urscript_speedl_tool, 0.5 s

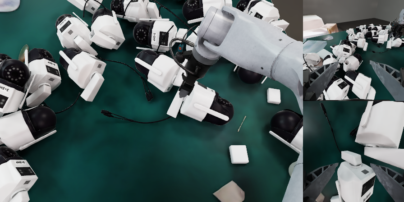R 112 701 397, -23 97 -12, 39 21 90, 82. L -454 504 120, 23 55 80, 96 3 -29, 83. Camera 816, 0 90 44, 100 0 0

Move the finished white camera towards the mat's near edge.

speedl(in_tool([-0.001, -0.001, 0.034, 0.01, 0.00, -0.01]), a=5) # right
rq_move(59) # right
speedl(in_tool([0.000, 0.000, 0.000, 0.00, 0.00, 0.00]), a=5) # left
rq_move(0) # left
